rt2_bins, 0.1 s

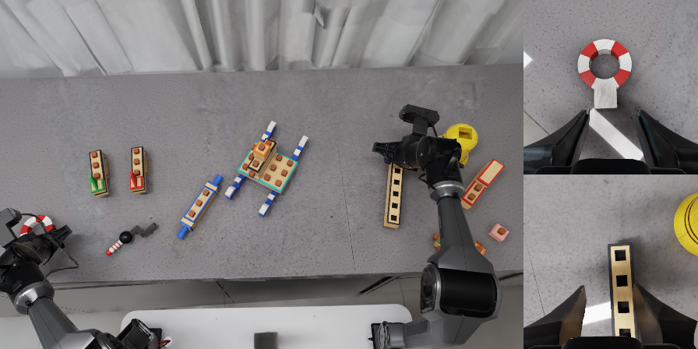R 410 -337 75, 42 -4 -91, -27 -96 -8, 48. L 214 507 54, 39 32 -87, 63 -78 0, 49. Camera -6 -8 888, 42 1 -91, -2 -100 -2

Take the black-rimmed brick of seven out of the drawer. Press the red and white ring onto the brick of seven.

0 129 127 127 127 127 128 129 128 130 127 128 128 130 127
